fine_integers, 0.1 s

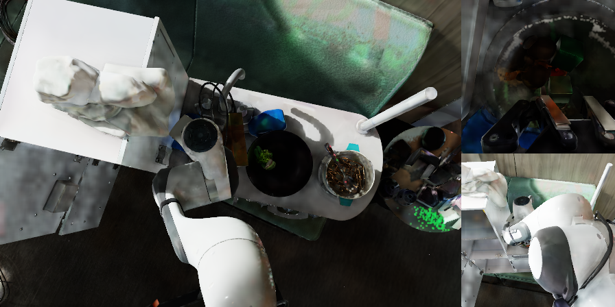R 598 -198 -13, 6 0 -100, -97 23 -6, 43. Camera 406 -201 1051, 16 -6 -99, -33 -95 0
59817,-19834,-1329,-19209,24184,-572,4260

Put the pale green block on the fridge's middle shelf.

59939,-19928,-1550,-19372,24069,-570,209
